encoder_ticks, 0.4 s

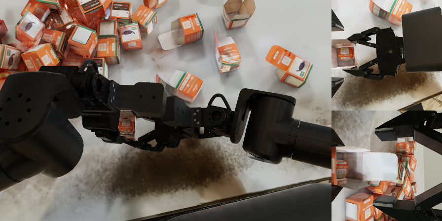R joints -25 -35 72 -96 -31 6 17, 354 87 58, 20 90 -39, 97 -22 -2, 47. L joints -51 47 -75 -127 -8 57 -74, 356 91 140, -5 -25 -97, -95 30 -3, 69. Camera 164 41 828, 27 -6 -96, -20 -98 0
1762,1653,2863,958,1700,2111,2241,47,1467,2583,1195,603,1953,2692,1211,69

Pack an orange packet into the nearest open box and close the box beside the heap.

1762,1653,2863,958,1700,2111,2241,4,1480,2569,1212,594,1960,2753,1216,70
